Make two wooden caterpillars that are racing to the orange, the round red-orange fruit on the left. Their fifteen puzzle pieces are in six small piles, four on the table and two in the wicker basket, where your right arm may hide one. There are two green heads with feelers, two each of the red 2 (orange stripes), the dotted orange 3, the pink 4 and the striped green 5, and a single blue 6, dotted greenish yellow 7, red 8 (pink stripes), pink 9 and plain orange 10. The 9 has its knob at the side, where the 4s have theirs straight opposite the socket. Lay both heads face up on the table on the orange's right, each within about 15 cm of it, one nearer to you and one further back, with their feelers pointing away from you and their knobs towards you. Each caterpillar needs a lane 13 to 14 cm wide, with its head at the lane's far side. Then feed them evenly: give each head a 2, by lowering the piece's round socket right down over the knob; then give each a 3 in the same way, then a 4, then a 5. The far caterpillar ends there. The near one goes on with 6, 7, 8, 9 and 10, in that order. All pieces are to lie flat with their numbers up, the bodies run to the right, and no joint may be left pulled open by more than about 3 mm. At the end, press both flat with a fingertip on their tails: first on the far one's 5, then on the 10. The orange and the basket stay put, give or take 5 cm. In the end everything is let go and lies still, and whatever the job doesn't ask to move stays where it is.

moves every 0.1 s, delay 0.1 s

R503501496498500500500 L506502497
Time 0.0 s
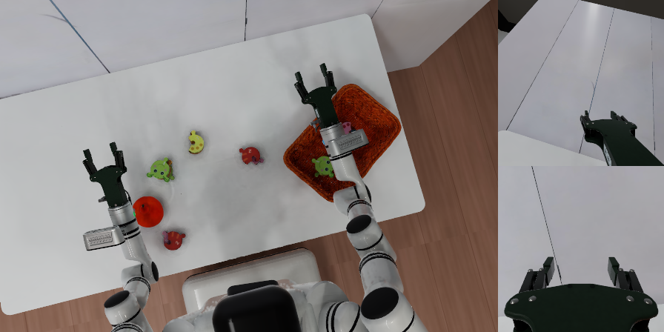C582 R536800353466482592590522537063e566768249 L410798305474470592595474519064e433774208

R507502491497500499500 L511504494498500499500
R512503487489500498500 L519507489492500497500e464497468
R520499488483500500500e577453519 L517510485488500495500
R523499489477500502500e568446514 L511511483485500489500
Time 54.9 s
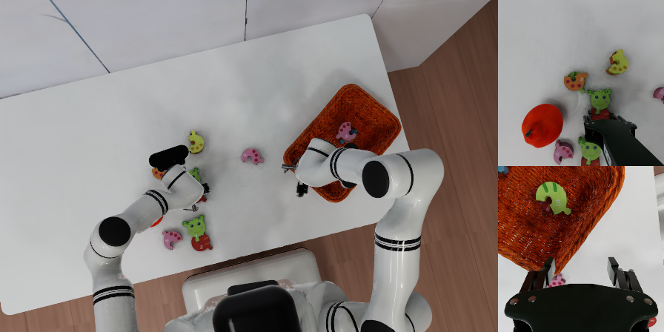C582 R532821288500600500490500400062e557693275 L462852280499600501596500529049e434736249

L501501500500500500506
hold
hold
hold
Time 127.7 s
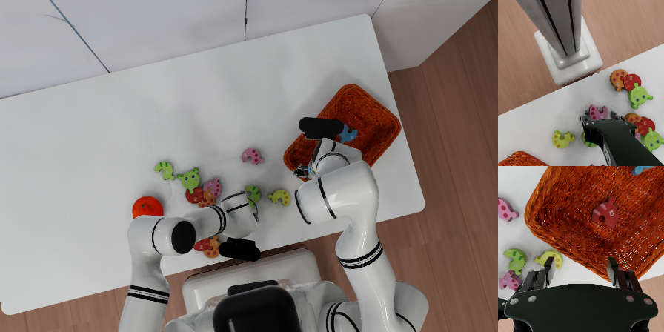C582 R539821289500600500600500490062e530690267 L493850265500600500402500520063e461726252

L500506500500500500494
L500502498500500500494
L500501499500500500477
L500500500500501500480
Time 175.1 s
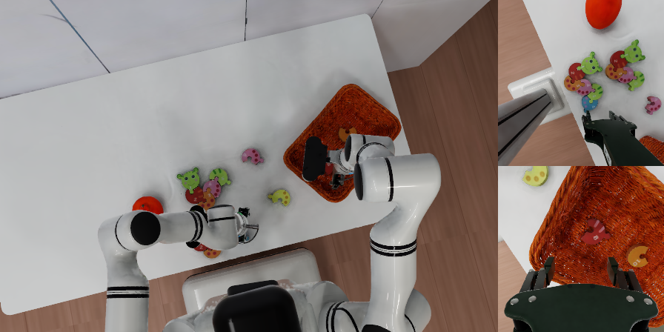C582 R554821292500600500515500599062e552688273 L499841260515599503505497600058e448723254

L527497519503471493505
L527497519503472492500
L526498520503472492500
L527499519502473491500
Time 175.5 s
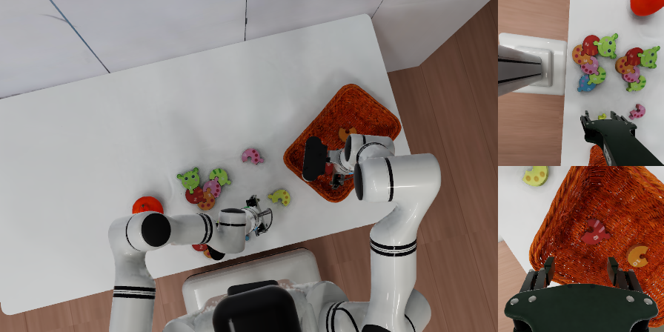C582 R554821292500600500515500599062e552688273 L510840269522596515459495591063e452725254

L525502518501476492500
L523505518501479493500
L518507512500488495500
L513510506500496498500
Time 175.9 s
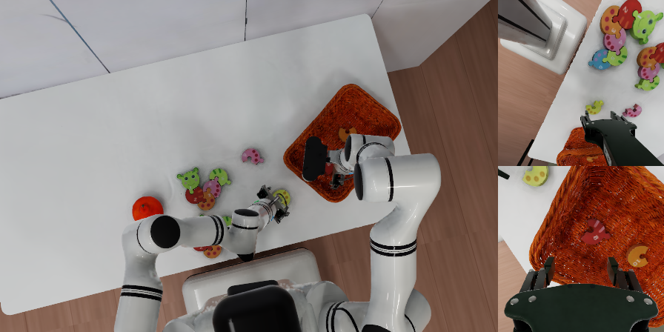C582 R554821292500600500515500599062e552688273 L520841277526593524434499575063e456730252

L507506502
L504502497
hold
hold
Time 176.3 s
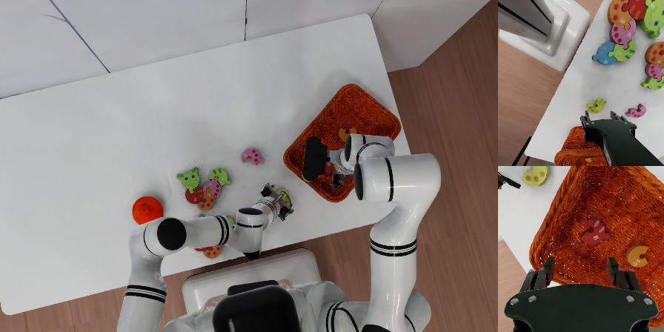C582 R554821292500600500515500599062e552688273 L521843277526593525433500574063e458733251

L503506498
L504512497
L504516497499501500500
L504517499
L503514500
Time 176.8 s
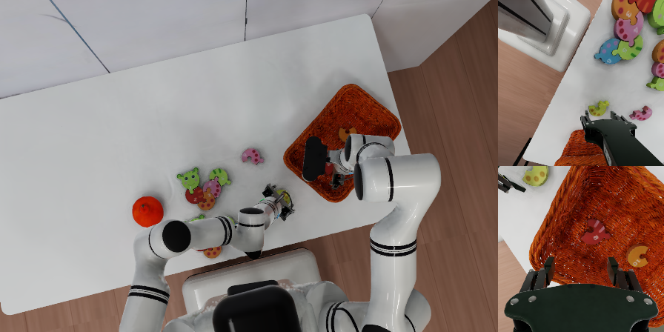C582 R554821292500600500515500599062e552688273 L523848278526593524433500574063e460736249

L503511500
L502506500500500500494
L501502498500500500494
L500501499500501500477
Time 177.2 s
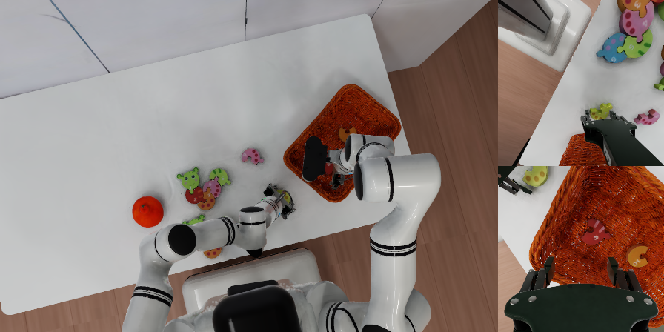C582 R554821292500600500515500599062e552688273 L523851278527593524433500574058e461739248

L500501500500500500480
L499500500500500500489e503496501
L499500500500500500490e503496501
L500500500500500500490
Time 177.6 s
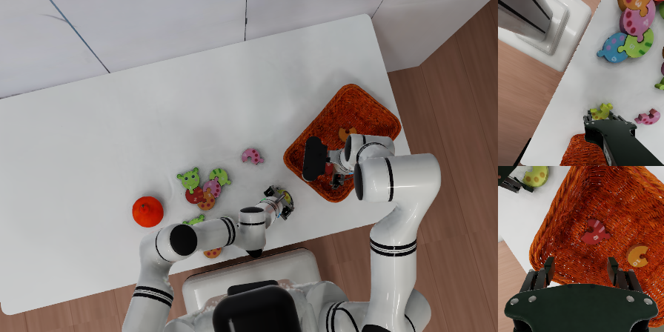C582 R554821292500600500515500599062e552688273 L524851278527593524433500575049e462738248

L500500500500500500490
hold
L499494500
L499487500
L495483497500505502490
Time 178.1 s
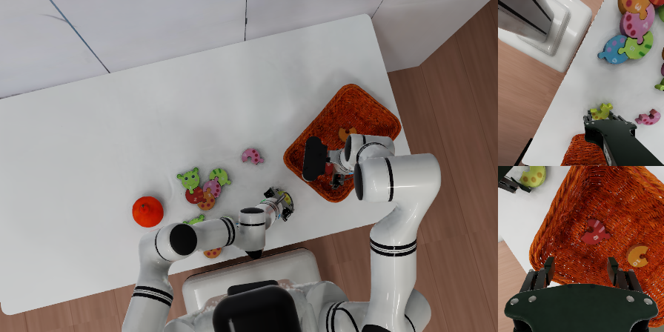C582 R554821292500600500515500599062e552688273 L524849276527593523433501575049e461736249

L490482492500510504490
L487487489500519506490
L486492488500526507490
L486495487498527506490
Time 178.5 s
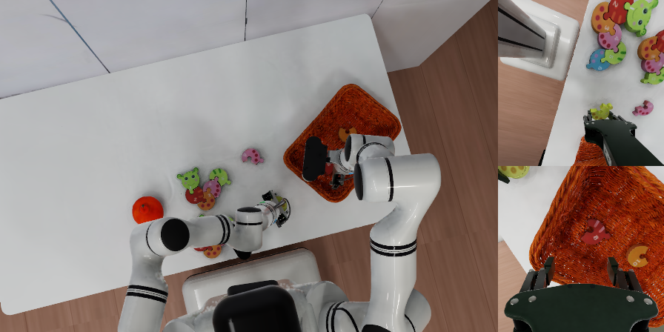C582 R554821292500600500515500599062e552688273 L519844271525596515458496591049e458731252

L487496487497528505490
L487497488497527504490
L487498486497528503490
L487498486497528502490
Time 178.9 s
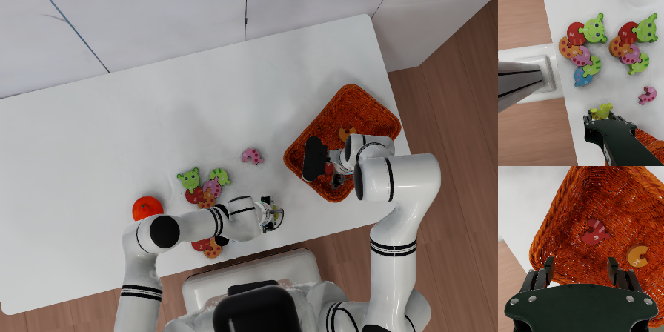C582 R554821292500600500515500599062e552688273 L514843265522598501505498600049e454730252

L487499486496528501490
L488499486496528500490
L488499484496528499490
L488500483496528498490
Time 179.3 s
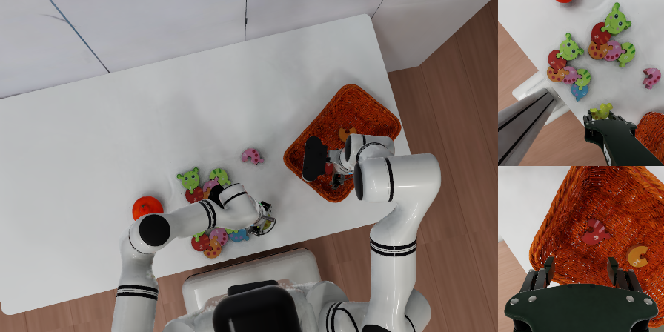C582 R554821292500600500515500599062e552688273 L509842259519597487549502587049e451733252

L488501483495528498490
L489501482495528496490
L489501482495528495490
L487505482495523495490
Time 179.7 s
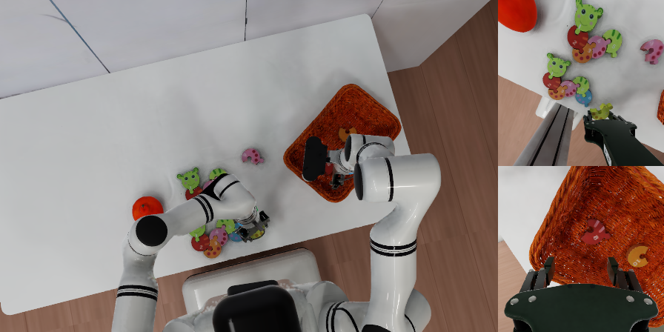C582 R554821292500600500515500599062e552688273 L503842252516595473583502556049e451737250

L487507480496519496490
L491511485498510498490
L496513493499503499490
L499509499
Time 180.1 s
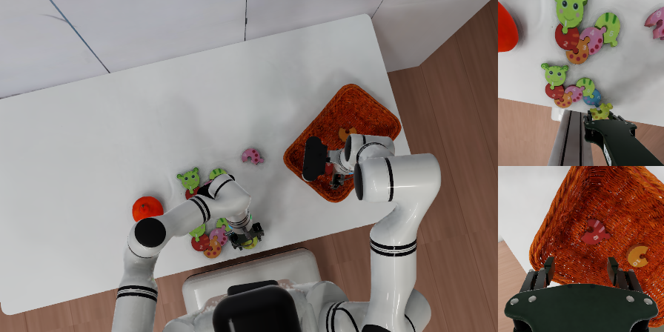C582 R554821292500600500515500599062e552688273 L499846246514593467591500541049e450740249

L501503500
hold
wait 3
L501501499
hold
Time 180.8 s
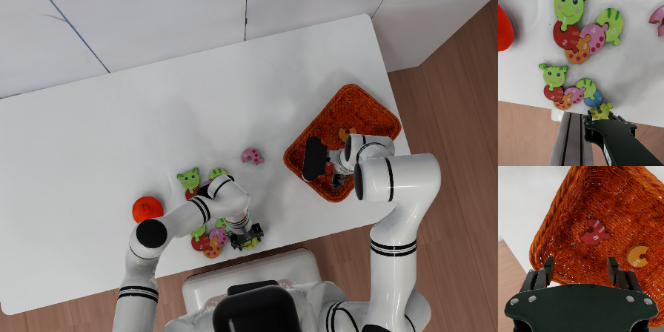C582 R554821292500600500515500599062e552688273 L500847246515593467591500541049e450742249

L500501500
L500502501
L500502501
L500502500
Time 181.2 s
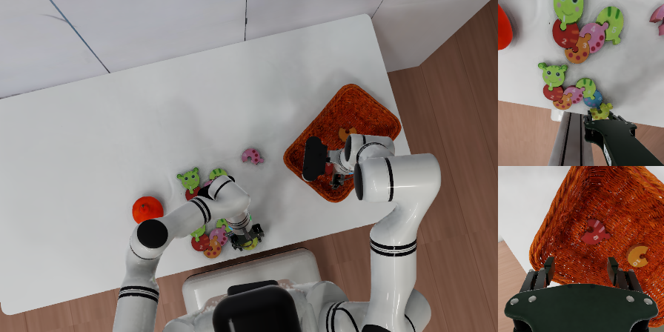C582 R554821292500600500515500599062e552688273 L500848246515593467591500541049e451742248

L499502500
L499502501
L499502501
hold
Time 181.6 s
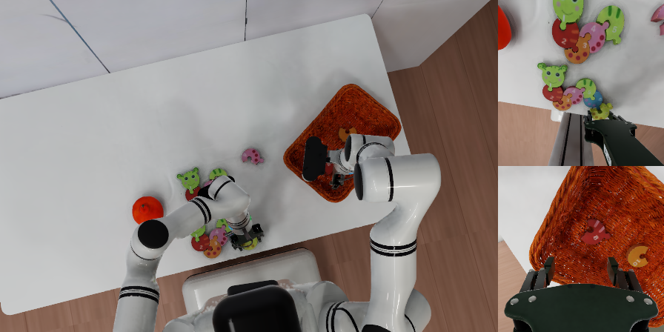C582 R554821292500600500515500599062e552688273 L500848246515593467591500541049e451742248

L500502500e505497501
Le505497501
L502499502
hold
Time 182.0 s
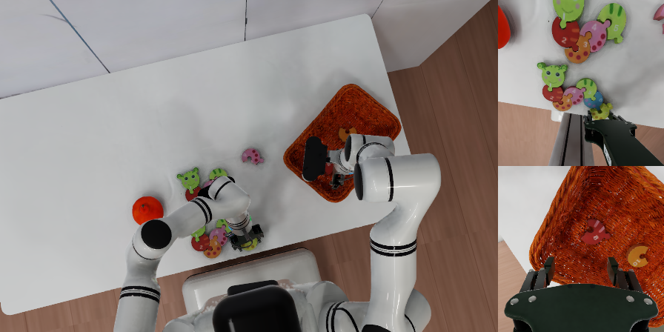C582 R554821292500600500515500599062e552688273 L500849246514593467591500541049e452741248

hold
hold
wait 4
L500502500500501500490
L499504500500503500490
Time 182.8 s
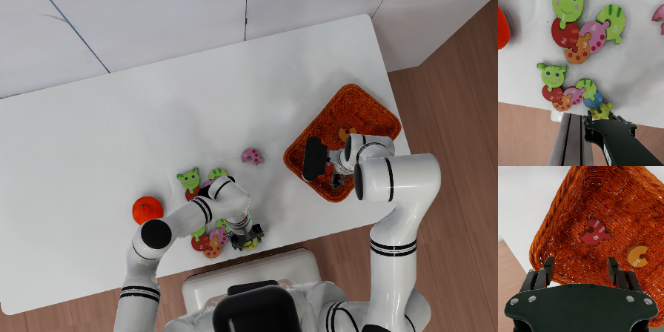C582 R554821292500600500515500599062e552688273 L500849247515593467591500541049e452742248

L500504498
L501504497
L501503497
L501502497
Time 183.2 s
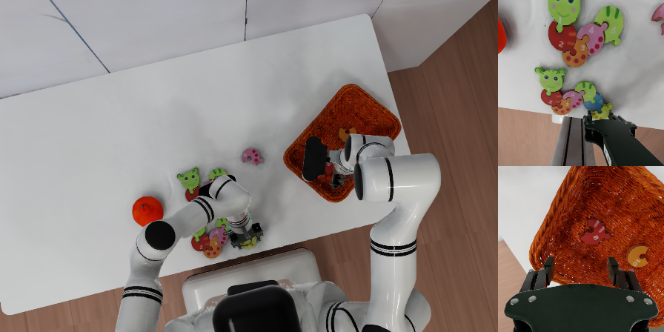C582 R554821292500600500515500599062e552688273 L499850247514593467592500539049e453743248

L501502497499500500514
L501501497499500500507
L501500497
L501500498
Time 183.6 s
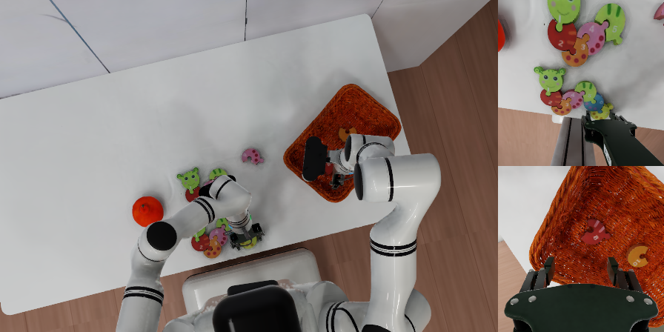C582 R554821292500600500515500599062e552688273 L499851247514593467592500539056e454743247

L501500498
L501500498
hold
hold
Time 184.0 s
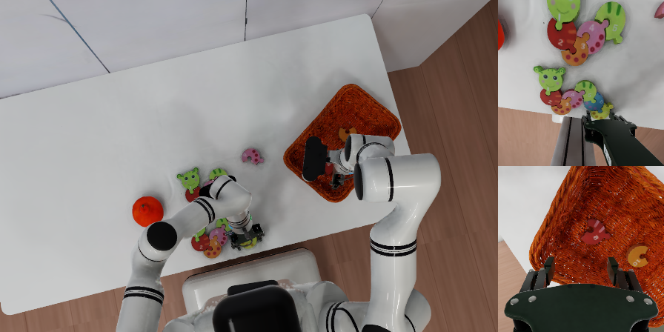C582 R554821292500600500515500599062e552689273 L499851246514593466592500539055e454743248

R500504501500498500500 L500499500
R499509503500495500500 L499497501
R499513504500485500500 L499495501
R499515505500476500500 L499493503
R500517505499471499500 L499491503
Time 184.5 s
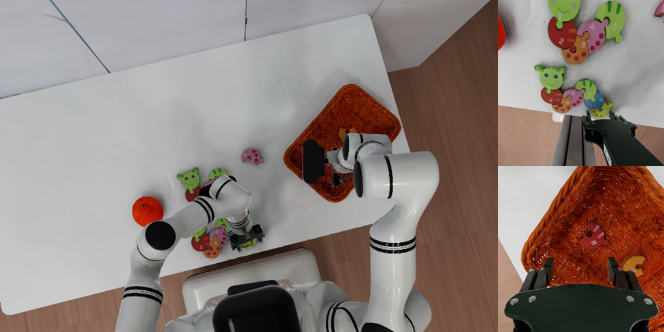C582 R553826294499600500493500600062e553693275 L499849246514593466592500538055e453742248

R500519505500467499500 L499490503
R500519504500466500500 L496485507501499501500
R501519504499466500500 L493480510501497501500
R501518504499470500500 L486483517501488505500
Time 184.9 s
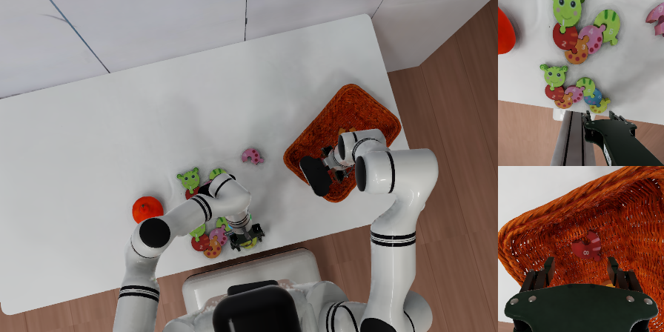C582 R552833297500600500444500583062e556700277 L499843247514593466592501540055e450738250

R501518501499474500500 L479488522501479509500
R501516500500484499500 L478491523502474511508
R501515499500493499500 L479493523503470512508
R500509500500497500500 L481494524504468511505
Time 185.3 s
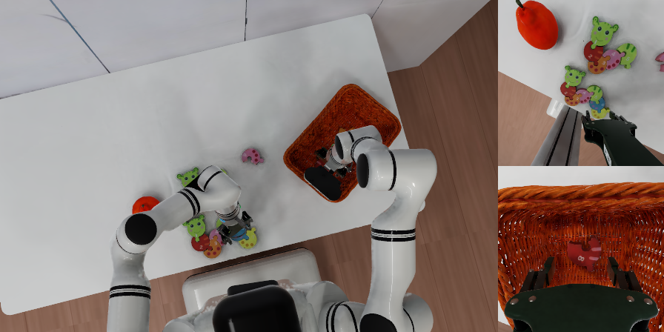C582 R552839298500600500425500566062e557706279 L491839255511595472568513572062e445732252

R500503500 L480495525504468511500
L480495525504468510500
L481495524505468509500
L481495524505468509500
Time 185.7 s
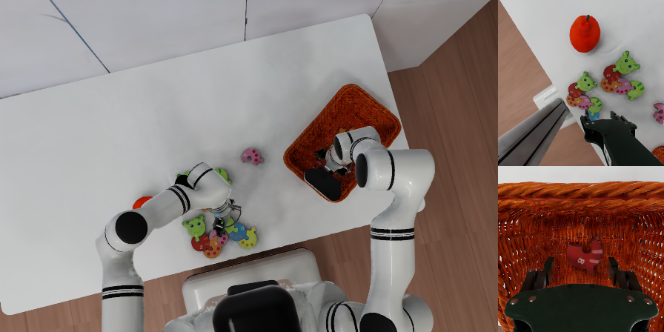C582 R552840298500600500425500566062e557707279 L483838263507598481521517596063e442726253

L480495525505468508500
L481496524505468507500
L481496524506467506500
L482496524506467505500
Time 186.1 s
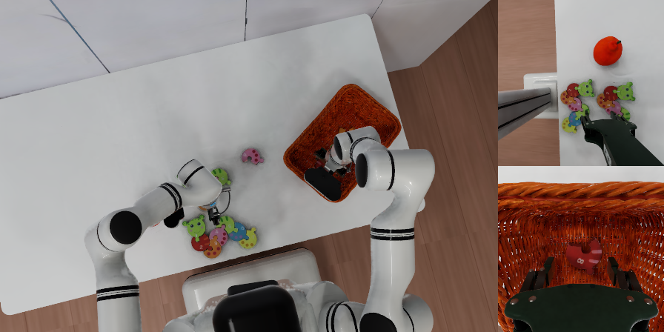C582 R552840298500600500425500566062e557707279 L475837272503599490469510595063e439722254

L480496525506468505500
L479498526506472503500
L478499527506477502500
L481502521503486502500
